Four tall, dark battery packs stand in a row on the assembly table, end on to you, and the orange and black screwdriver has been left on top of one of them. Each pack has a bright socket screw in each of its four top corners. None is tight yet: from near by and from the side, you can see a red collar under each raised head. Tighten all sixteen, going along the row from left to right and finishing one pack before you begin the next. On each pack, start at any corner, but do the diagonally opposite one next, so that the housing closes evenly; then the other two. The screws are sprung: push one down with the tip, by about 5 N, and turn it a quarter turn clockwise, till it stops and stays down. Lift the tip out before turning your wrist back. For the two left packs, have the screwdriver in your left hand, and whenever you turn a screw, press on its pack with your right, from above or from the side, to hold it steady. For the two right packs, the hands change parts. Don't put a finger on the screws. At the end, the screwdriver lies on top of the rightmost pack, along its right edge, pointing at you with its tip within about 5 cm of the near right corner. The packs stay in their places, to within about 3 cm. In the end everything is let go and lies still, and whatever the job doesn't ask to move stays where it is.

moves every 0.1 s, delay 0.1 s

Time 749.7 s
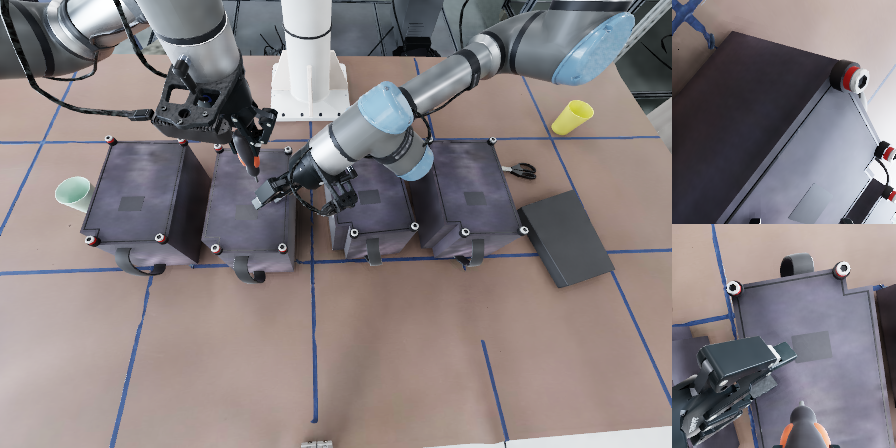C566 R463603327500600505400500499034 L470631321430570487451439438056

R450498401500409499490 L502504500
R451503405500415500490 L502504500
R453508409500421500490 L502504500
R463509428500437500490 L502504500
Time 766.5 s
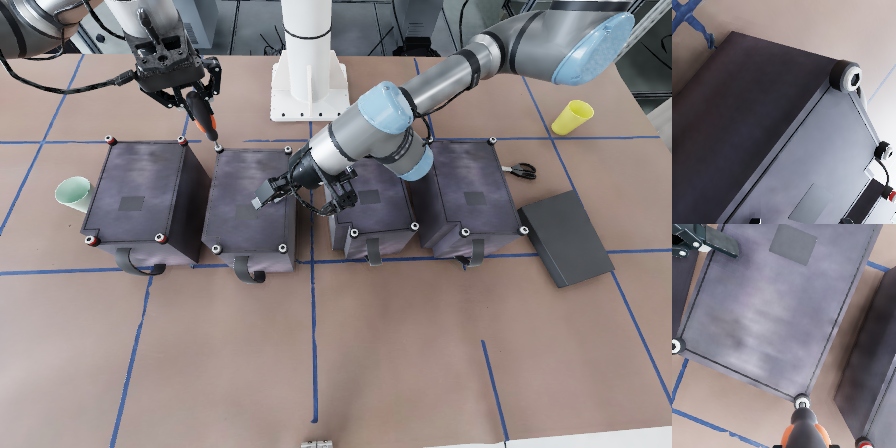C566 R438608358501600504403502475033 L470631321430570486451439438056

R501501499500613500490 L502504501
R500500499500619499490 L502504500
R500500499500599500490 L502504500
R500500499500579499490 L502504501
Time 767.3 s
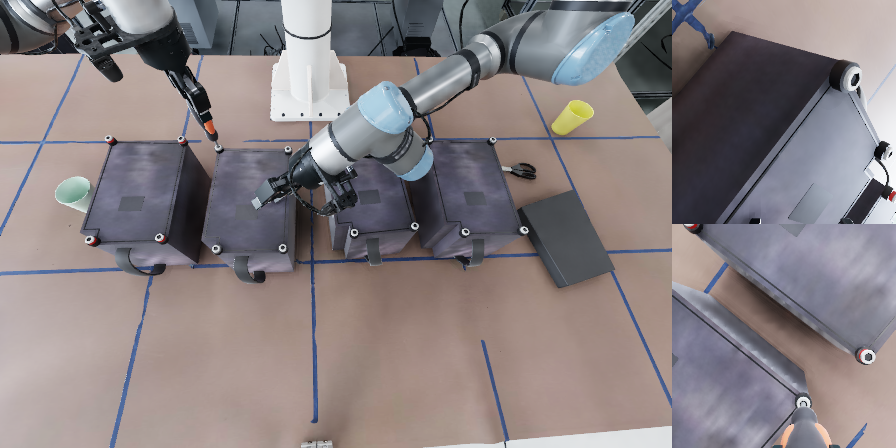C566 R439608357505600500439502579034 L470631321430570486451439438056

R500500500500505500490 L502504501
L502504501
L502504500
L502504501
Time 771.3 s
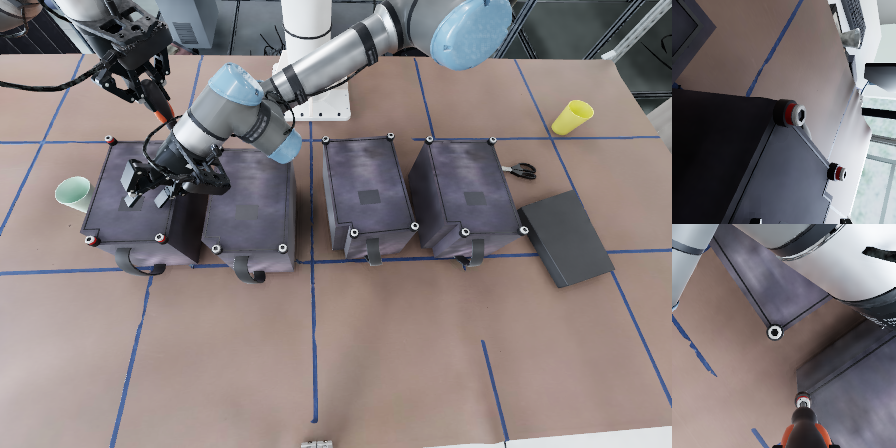C566 R417607362497600504446502416034 L410629317430557458458419459055

L501502500
L501502500
L501502500
L501502500
L502502500
L502502500
R501502500500510500490 L502502500
R501504500500520500490 L502502500
R501504500500545500490 L502502500
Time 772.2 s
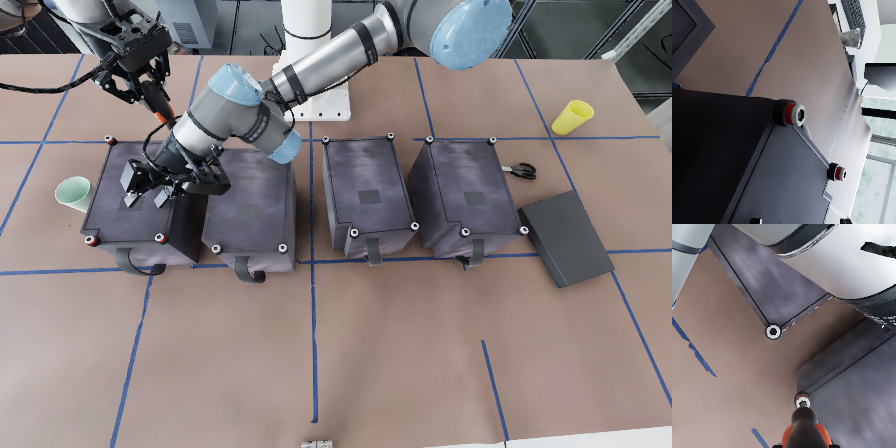C566 R416608362497600504443502418034 L410629316430557458458419459055

R502503499500567499490 L502502500
R502502499500585499490 L502502500
R501501498500596499490 L502502500
R501501498500602500490 L502502500
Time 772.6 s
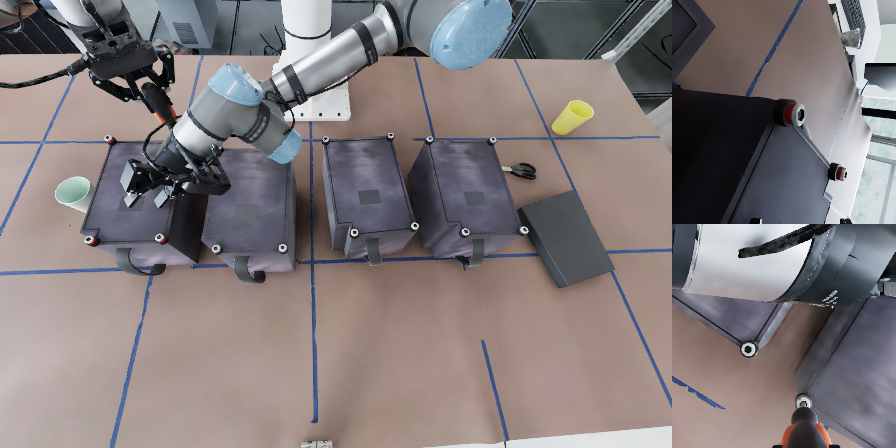C566 R417608362500600504409502459034 L410629316430557457458419459055

R500501498500608500490 L502502500
R500500498500613500490 L502502500
R499500498501619500490 L502502500
R498500498501599500490 L502502500
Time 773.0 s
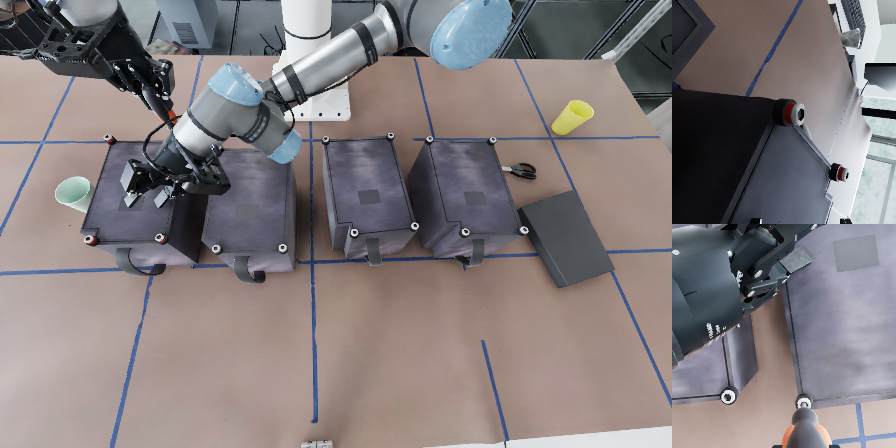C566 R417608361503600503404502527034 L410629316430557457458419459055

R498500498500579500490 L502502500
R499500499500559500490 L502502500
R499500500500539500490 L502502500
R499500500500522500490 L502502500
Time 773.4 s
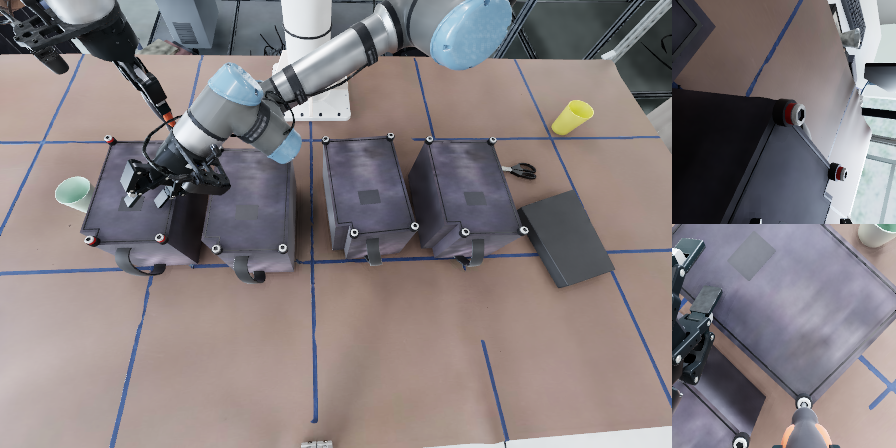C566 R417608361504600501435502576034 L410629316430557457458419459055

R500500500500511500490 L502503500
R500500500500505500490 L502502500
L502502500
R500500501 L502502500
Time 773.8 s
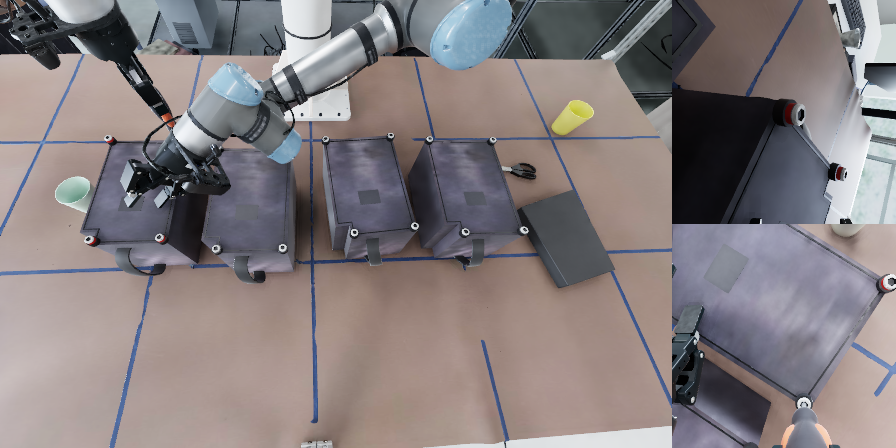C566 R417608361504600500442502582034 L410629316430557457458419459055

R500500501 L502502500
L502502500
R499499500 L502502500
R497491496500497500490 L502502500
R495483492501493500490 L502502500
R487480474500478500490 L502502500
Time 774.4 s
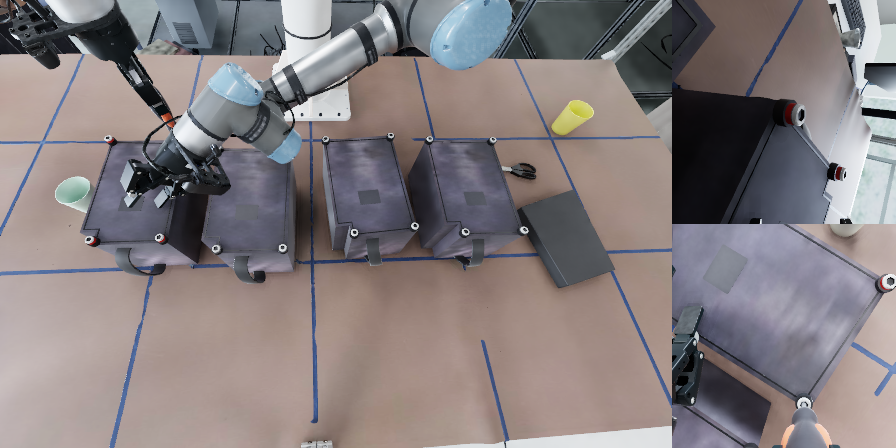C566 R417608360504600501442502581034 L410629316430557458458419459055

R480479457500464499490 L502502500
R473483443500451499490 L502502500
R469487434500443500490 L502502500
R467491431500438500490 L502502500
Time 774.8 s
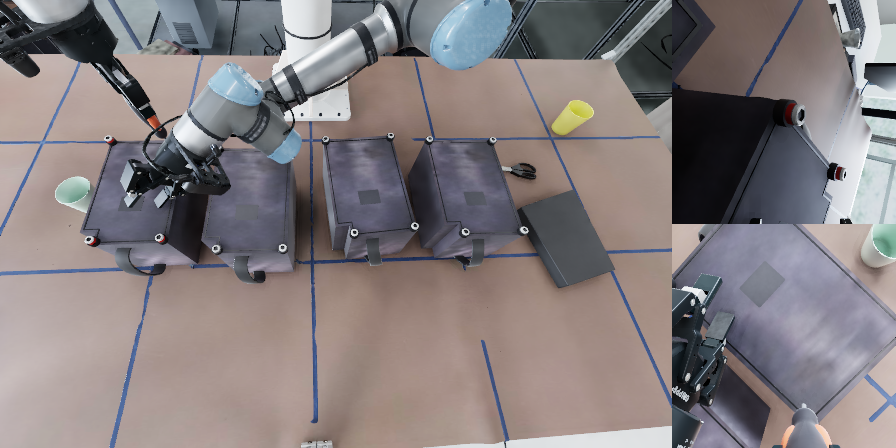C566 R412603350504600502420502559034 L410629316430557457458419459055

R466493429500435500490 L502502500
R465495429500433499490 L502502500
R465496428500431499490 L502502500
R464497426500429499490 L502502500
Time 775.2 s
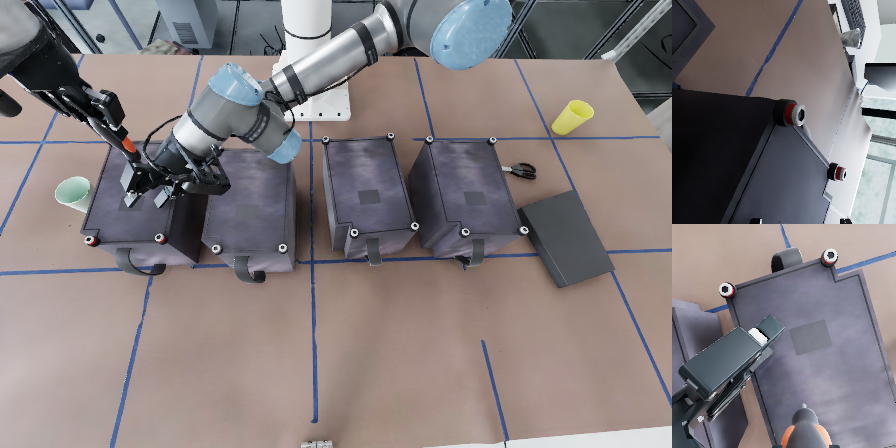C566 R404602333502600504401502510034 L410629316430557457458419459055

R463498425500428499490 L502502500
R461499421500426499490 L502502500
R460500417500424499490 L502502500
R462505423500431500490 L502502500
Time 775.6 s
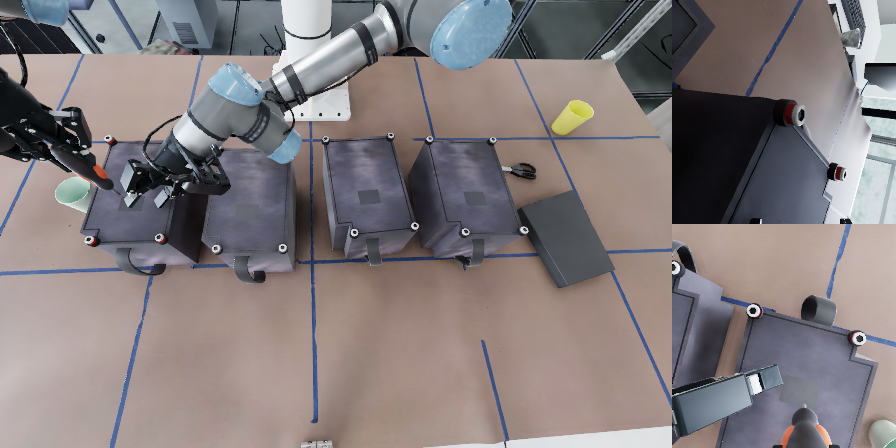C566 R395603316500600504410502456034 L410629316430557458458419459055

R466509429500438499490 L502502500
R475509447500455500490 L502502500
R484507465500471500490 L502502500
R491504480500484500490 L502502500
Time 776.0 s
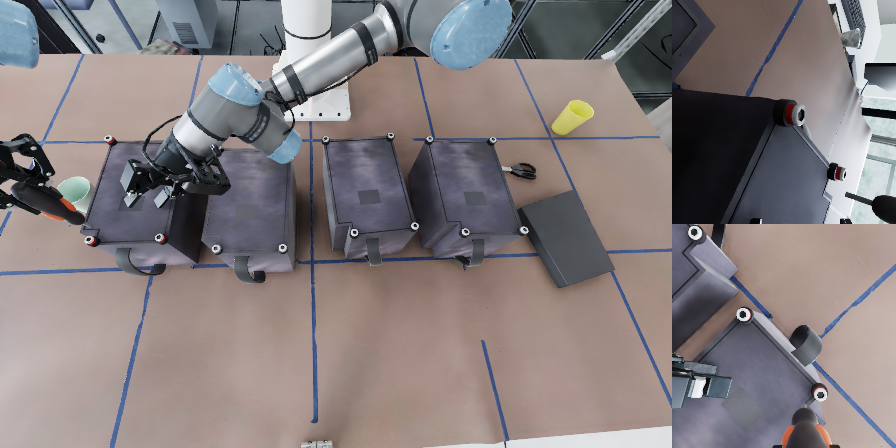C566 R388605301498600504440503420034 L410629316430557457458419459055

R496502490500492500490 L502502500
R498500495499497500490 L502502500
R500499497 L502502500
R500498498 L502502500
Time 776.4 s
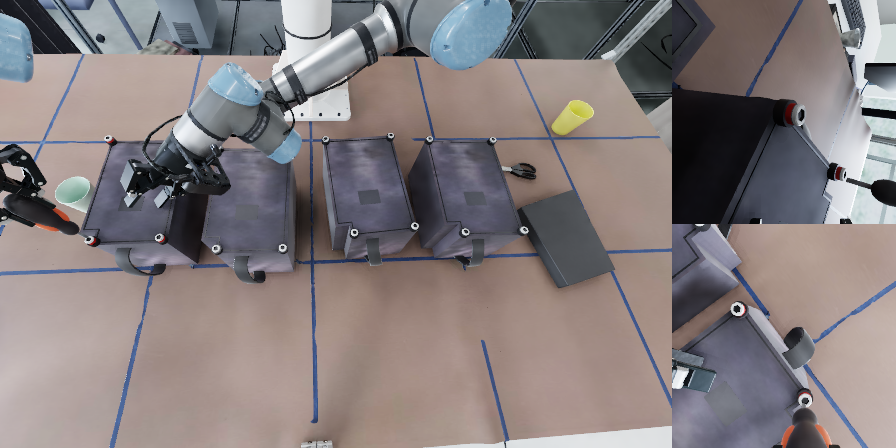C566 R387606299498600504445502416034 L410629316430557457458419459055

R500498499 L502502500
L502502500
L502502500
L502503500
L502502500
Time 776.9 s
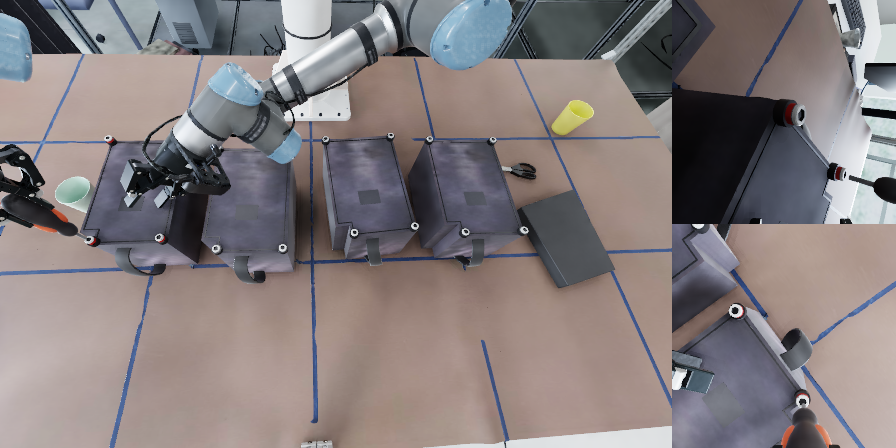C566 R387605299498600503445502416034 L410629316430557457458419459055

L502502500
L502502500
L502502500
R501503500 L502503500
R502505500 L502504500
R502506499 L502504500
R502507499 L502504500
R501508500 L502505500
R501508500 L502505500
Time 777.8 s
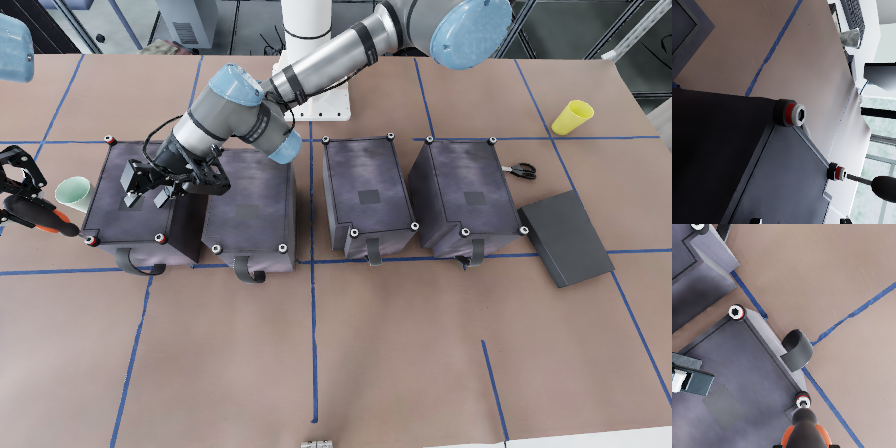C566 R387606298498600503445502416034 L410629316430557457459418460055

R500506500 L502504501
R500505500 L502504501
R500503500 L502504501
R500502500 L502505501
